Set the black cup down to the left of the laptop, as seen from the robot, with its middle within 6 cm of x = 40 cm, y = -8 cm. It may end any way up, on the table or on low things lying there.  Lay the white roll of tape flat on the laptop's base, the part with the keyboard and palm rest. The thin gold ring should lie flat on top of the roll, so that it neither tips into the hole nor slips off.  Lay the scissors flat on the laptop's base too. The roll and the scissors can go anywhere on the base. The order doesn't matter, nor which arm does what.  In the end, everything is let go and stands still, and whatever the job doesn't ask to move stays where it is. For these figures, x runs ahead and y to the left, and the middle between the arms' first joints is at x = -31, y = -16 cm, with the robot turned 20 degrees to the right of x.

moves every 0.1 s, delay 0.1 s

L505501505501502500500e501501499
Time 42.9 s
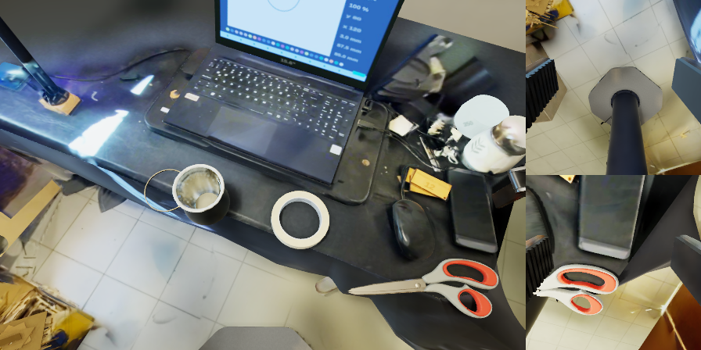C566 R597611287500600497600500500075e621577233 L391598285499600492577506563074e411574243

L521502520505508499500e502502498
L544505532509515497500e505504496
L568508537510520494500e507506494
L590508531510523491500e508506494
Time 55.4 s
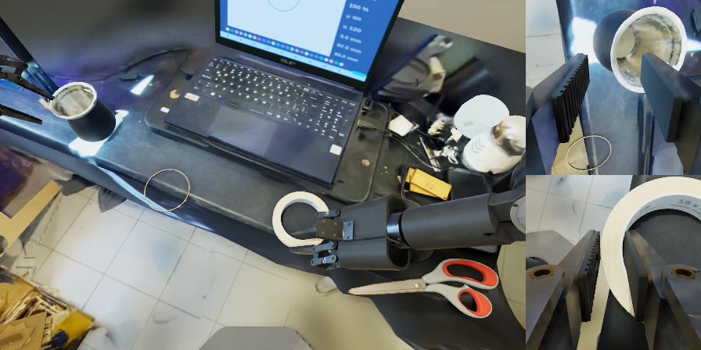C566 R514634277448585509517500599017e621584222 L407606328513595528541469586037e386576243

R502488500
R503486500
R503486500
R503486501e509489508
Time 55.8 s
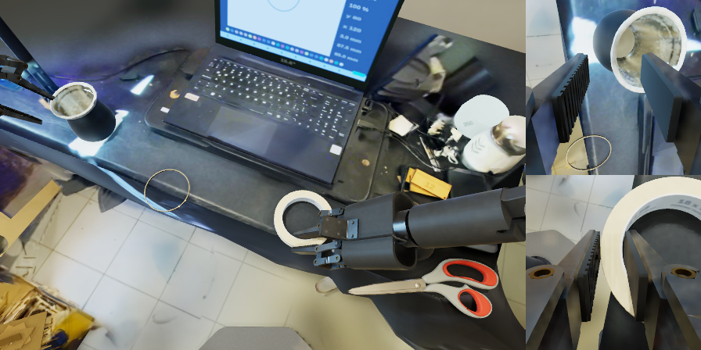C566 R515630276448585509517500599017e622583224 L407606328513595528541469586037e386576243

R502490501e510489508
R504491501
R503487500
R503486501
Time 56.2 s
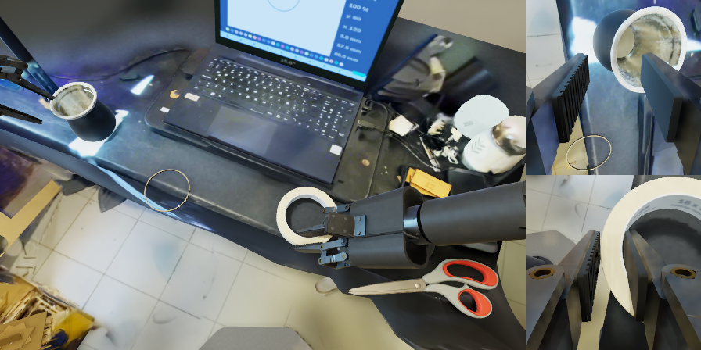C566 R516626276448585509517500599017e625579227 L407606328513595528541469586037e386576243

R503486501
R503486501e509487508
R502490501e510487508
R503496501
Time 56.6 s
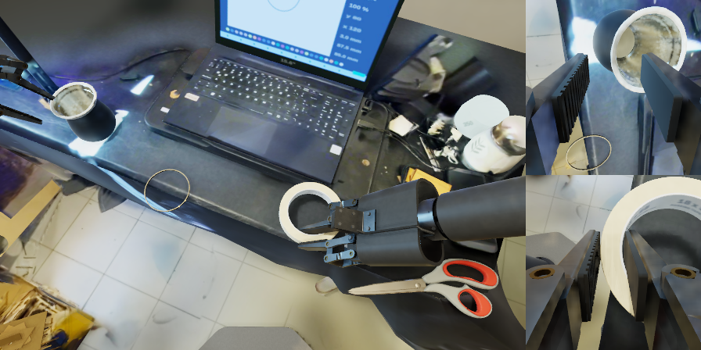C566 R517620276448585509517500599017e626576229 L407606328513595528541469586037e386576243

hold
hold
hold
R498500506500502501490e498501501
R491500520501505501490e490501505
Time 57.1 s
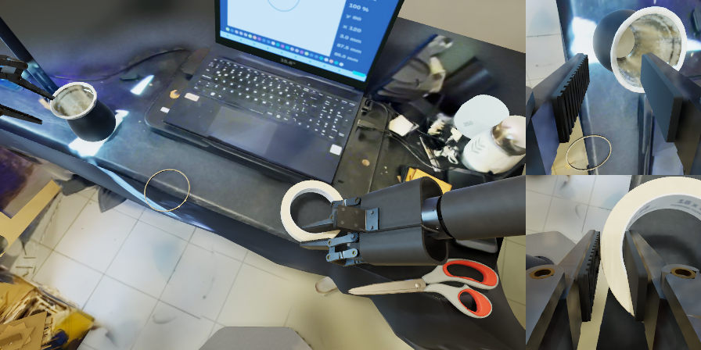C566 R517619277448585509517500599017e626575231 L407606328513595528541469586037e386576243

R483499537501508501490e478501512
R473497552501511503490e466500517
R467497561501513503490e457499520
R462496563500514502490e449496523
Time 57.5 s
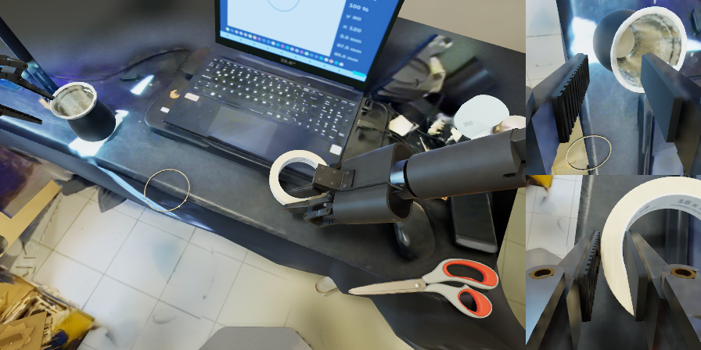C566 R511619291448584517529499596017e620575235 L407606328513595528541469586037e386576243

R458496562500515502490e444491523
R455497557499514502490e441488521
R455499548499512501490e441485518
R455500538499511500490e442482514
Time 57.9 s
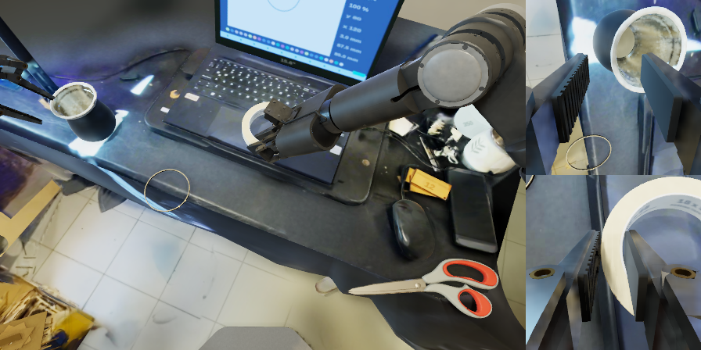C566 R497620319452583528550500587017e597572244 L407606328513595528541469586037e386576243

R455501527498509499490e445481511
R460501517498507499490e451480507
R466500509499505499490e461483504
R474500504500503498490e470487502
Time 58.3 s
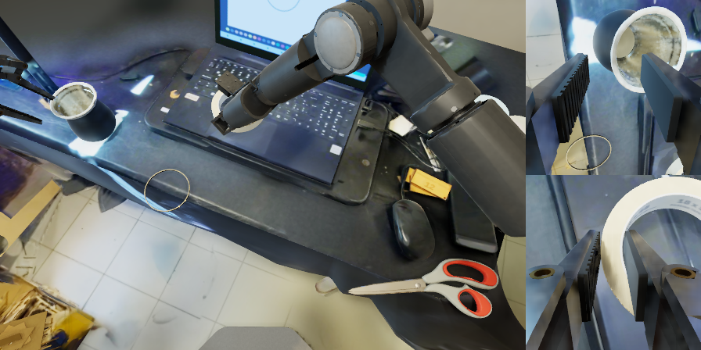C566 R479621333458584534563500577017e574564249 L407606328513595528541469586037e386576243

R484500501e482492501
R492499500e493497500
hold
hold
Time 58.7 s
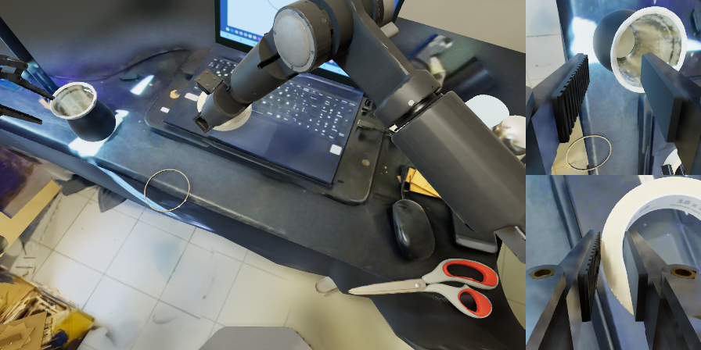C566 R473621334460585535565499576017e567561249 L407606328513595528541469586037e386576243

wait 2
R500506500
R500512500
R501513499
R501508499
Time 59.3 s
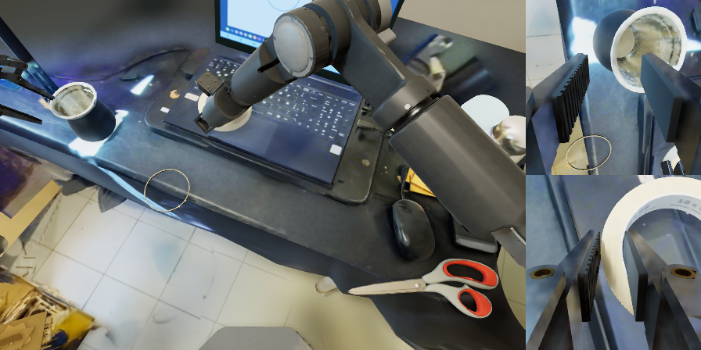C566 R473624334460584535565499576017e566561249 L407606328513595528541469586037e386576243

R500506499
R500506500
R500504500499500500529e503497503
R500501499499500500529e503496503
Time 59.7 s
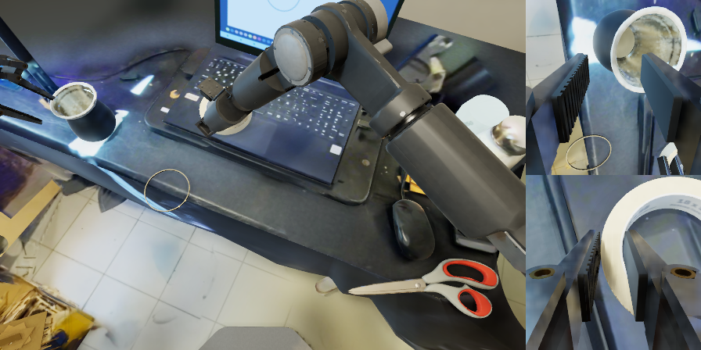C566 R473626334460585535565500576018e566562248 L407606328513595528541469586037e386576243

R502500501501500500525
R501500500501500500507
hold
hold
